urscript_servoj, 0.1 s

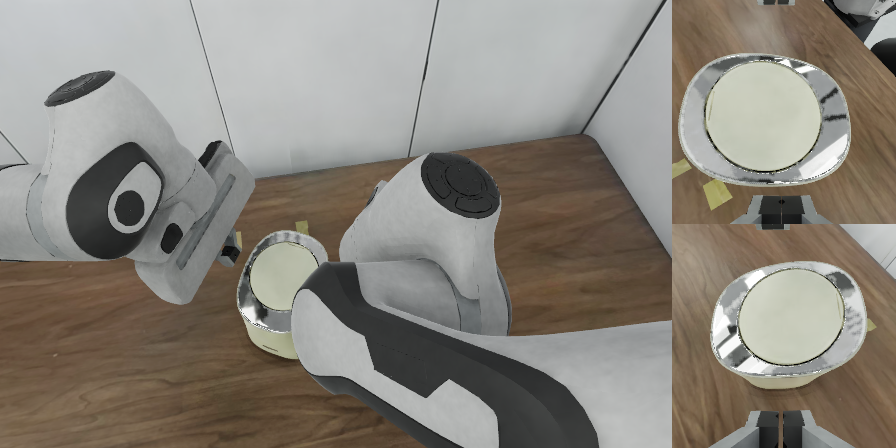R joints 17 -18 11 -156 31 152 -13, 386 -51 193, 17 30 -94, 86 -50 0, 2. L joints 77 27 -93 -133 9 127 143, 463 94 192, -17 -30 -94, -87 50 0, 0. Camera 134 3 752, 53 -9 -84, -18 -98 0
servoj([0.2905, -0.3177, 0.1872, -2.7263, 0.5396, 2.6478, -0.2333]) # right
rq_move(247) # right
servoj([1.3470, 0.4661, -1.6161, -2.3184, 0.1511, 2.2089, 2.4874]) # left
rq_move(254) # left

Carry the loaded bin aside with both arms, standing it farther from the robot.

rq_move(255) # right
servoj([1.3201, 0.4699, -1.5796, -2.2845, 0.1600, 2.1860, 2.5019]) # left
rq_move(255) # left
